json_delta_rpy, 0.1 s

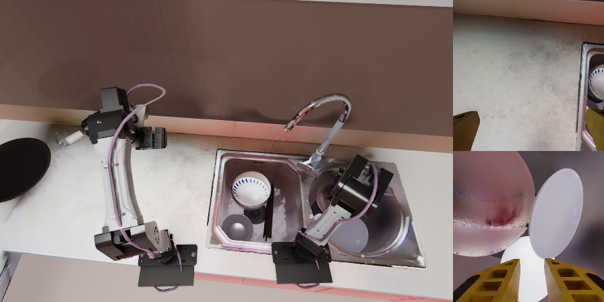R 170 -439 169, -13 -30 -95, -93 -31 23, 21. L 276 272 521, 47 -2 -88, 1 -100 2, 94. Camera -169 27 1145, 54 -1 -84, -2 -100 -1

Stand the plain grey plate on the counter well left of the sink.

{"right": {"position": {"x": -1.0, "y": -3.8, "z": -7.9}, "rotation": {"roll": 1.0, "pitch": -0.4, "yaw": -0.3}, "grip": 0.31}}
